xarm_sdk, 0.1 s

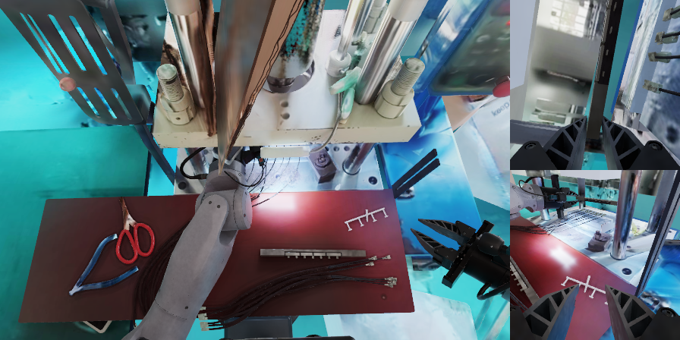R 248 -312 101, 68 61 -41, 67 -74 0, 25. L 538 52 81, 99 -5 -11, -12 -23 -97, 13. Camera 96 10 692, 43 -1 -90, -3 -100 0
right.set_servo_cartesian([248.1, -312.3, 101.3, 179.5, -66.0, 42.6])
right.set_gripper_position(253)
left.set_servo_cartesian([537.8, 52.3, 81.2, -96.3, -13.8, -91.4])
left.set_gripper_position(138)

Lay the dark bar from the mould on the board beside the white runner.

right.set_servo_cartesian([248.0, -312.4, 101.2, 179.6, -66.0, 42.5])
left.set_servo_cartesian([529.9, 51.2, 80.9, -95.9, -13.5, -93.8])
left.set_gripper_position(0)
